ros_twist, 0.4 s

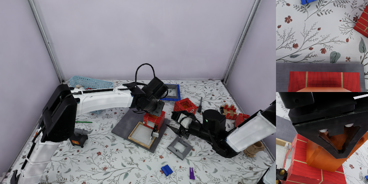R 296 -125 117, 63 74 -23, 73 -46 51, 61. L 362 -54 126, 58 -31 -76, -48 -88 -1, 49. Camera -184 17 678, 77 1 -64, 1 -100 -1

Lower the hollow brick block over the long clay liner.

right_twist: {linear: {x: 0.028, y: -0.066, z: 0.008}, angular: {x: 0.22, y: 0.29, z: -0.31}}
right_gripper: {position: 0.079}
left_twist: {linear: {x: -0.006, y: 0.005, z: 0.001}, angular: {x: 0.02, y: 0.02, z: 0.02}}
left_gripper: {position: 0.064}
